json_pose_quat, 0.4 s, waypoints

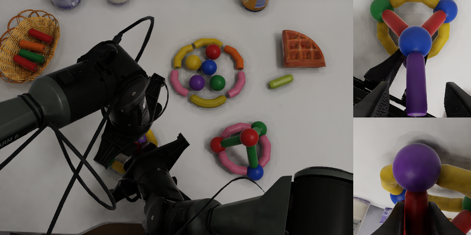R 220 83 49, 68 30 -67, -59 77 -25, 17. L 220 82 142, 0 -1 -100, 86 -51 0, 45. Camera -2 4 805, 36 1 -93, 2 -100 -1
{"right": {"position": [0.220, 0.083, 0.049], "rotation": [0.407, -0.341, 0.847, 0.016], "gripper": 0.017}, "left": {"position": [0.220, 0.082, 0.142], "rotation": [0.004, 0.870, 0.493, -0.003], "gripper": 0.045}}

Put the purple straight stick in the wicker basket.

{"right": {"position": [0.222, 0.081, 0.048], "rotation": [0.405, -0.341, 0.848, 0.015], "gripper": 0.005}, "left": {"position": [0.219, 0.083, 0.128], "rotation": [0.001, 0.872, 0.490, 0.002], "gripper": 0.046}}
